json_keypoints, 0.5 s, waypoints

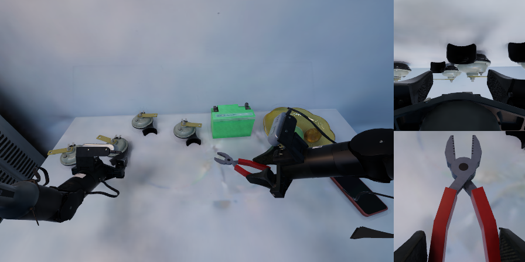R 254 -108 159, 34 63 -70, 87 -49 -2, 47. L 360 307 69, 85 -6 -53, 8 100 1, 85. Camera 12 24 548, 70 1 -72, -2 -100 -4
{"right": {"points": [213.5, -184.0, 242.0, 225.0, -91.8, 159.1, 283.2, -124.1, 158.0]}, "left": {"points": [258.7, 314.5, 132.5, 364.3, 359.4, 69.6, 356.3, 255.1, 68.7]}}

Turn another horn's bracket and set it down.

{"right": {"points": [213.5, -183.9, 242.0, 226.1, -92.2, 159.1, 282.1, -123.4, 158.0]}, "left": {"points": [251.2, 320.1, 127.5, 354.0, 366.3, 61.0, 347.7, 261.8, 61.1]}}
